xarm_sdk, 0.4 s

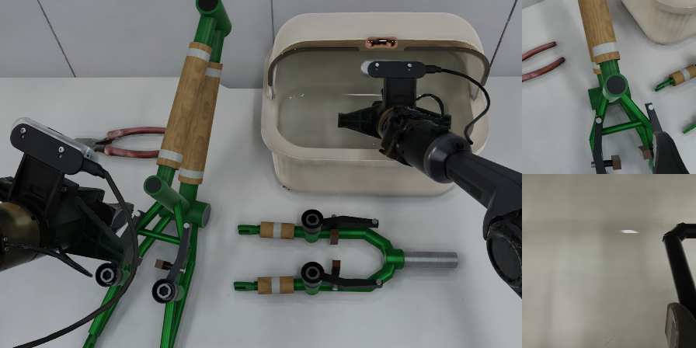R 580 -158 101, 71 -3 -71, -4 -100 1, 10. L 295 198 305, 62 -32 -72, -46 -89 0, 33. Camera -13 -8 852, 54 6 -84, 3 -100 -5
right.set_servo_cartesian([579.5, -158.2, 100.6, 179.6, -45.1, -1.8])
right.set_gripper_position(87)
left.set_servo_cartesian([295.1, 198.1, 305.4, 180.0, -44.0, -27.6])
left.set_gripper_position(281)

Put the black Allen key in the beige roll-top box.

right.set_servo_cartesian([588.5, -154.0, 89.8, 180.2, -44.5, -1.3])
right.set_gripper_position(0)
left.set_servo_cartesian([295.2, 198.1, 305.3, 180.0, -44.0, -27.7])
left.set_gripper_position(288)
